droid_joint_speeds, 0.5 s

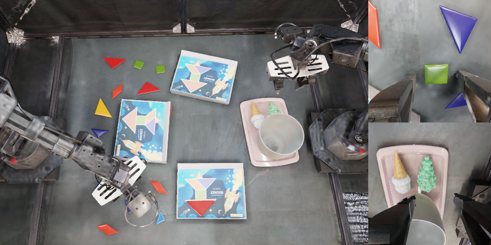R joints -34 -21 40 0 71 50, 127 -281 143, -2 -2 -100, 9 -100 2, 45. L joints -22 9 39 1 42 25, -111 189 12, 0 1 -100, -67 74 1, 51. Camera -279 25 918, 37 -1 -93, -3 -100 0

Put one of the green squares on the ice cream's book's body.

[0.00, 0.00, 0.00, 0.00, 0.00, 0.00, 0.27, 0.01, 0.01, -0.01, -0.01, 0.02, 0.02, 0.54]
